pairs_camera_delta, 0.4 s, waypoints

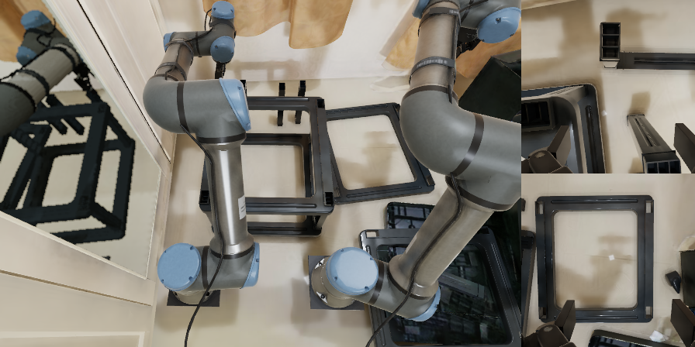R 577 -368 966, -1 31 95, 99 -12 5, 82. L -164 -389 1240, -14 45 88, 11 -88 47, 88. Camera 1245, -2 -47 -88

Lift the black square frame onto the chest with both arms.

R: position x=+0 y=+0 z=+1 rotation rx=-0.2 ry=+0.0 rz=+0.2 grip=+1 | L: position x=+228 y=+52 z=-29 rotation rx=-2.0 ry=-2.6 rz=-3.4
